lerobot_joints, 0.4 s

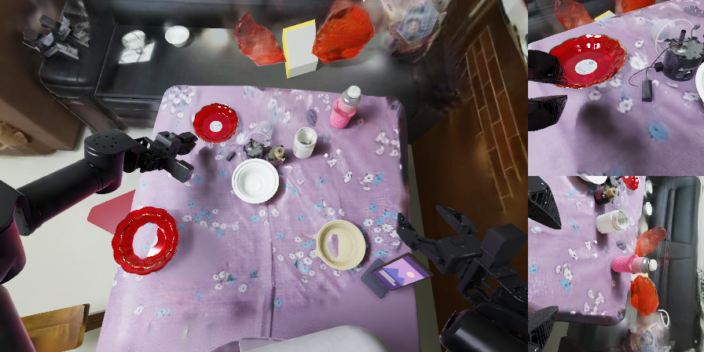R joints 18 -6 -27 -153 19 70 60, 381 -331 244, 79 22 -57, 27 -96 -1, 92. L joints 105 128 68 -70 -5 -6 -11, 598 294 58, 56 -32 -77, -66 39 -64, 12. Camera 208 22 887, 33 3 -94, 9 -100 0
{"right_j1.pos": 17.8, "right_j2.pos": -6.0, "right_j3.pos": -27.0, "right_j4.pos": -153.0, "right_j5.pos": 19.0, "right_j6.pos": 70.2, "right_j7.pos": 60.2, "right_grip.pos": 100, "left_j1.pos": 104.9, "left_j2.pos": 128.0, "left_j3.pos": 68.3, "left_j4.pos": -69.8, "left_j5.pos": -4.8, "left_j6.pos": -6.2, "left_j7.pos": -11.0, "left_grip.pos": 13}

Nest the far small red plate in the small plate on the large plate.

{"right_j1.pos": 17.8, "right_j2.pos": -6.0, "right_j3.pos": -27.0, "right_j4.pos": -153.0, "right_j5.pos": 19.0, "right_j6.pos": 70.2, "right_j7.pos": 60.2, "right_grip.pos": 100, "left_j1.pos": 104.9, "left_j2.pos": 128.4, "left_j3.pos": 68.2, "left_j4.pos": -69.5, "left_j5.pos": -4.7, "left_j6.pos": -6.2, "left_j7.pos": -10.9, "left_grip.pos": 15}
